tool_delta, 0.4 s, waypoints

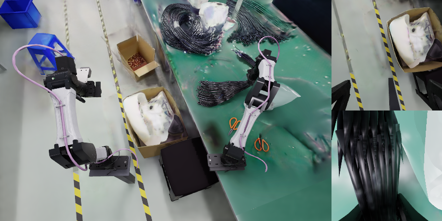R 540 909 678, 15 98 16, 16 13 -98, 28. L -354 682 456, -2 90 44, 100 0 5, 90. Camera 990, 0 88 47, 100 0 0

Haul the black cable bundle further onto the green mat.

R545454492519514504472 L500500500
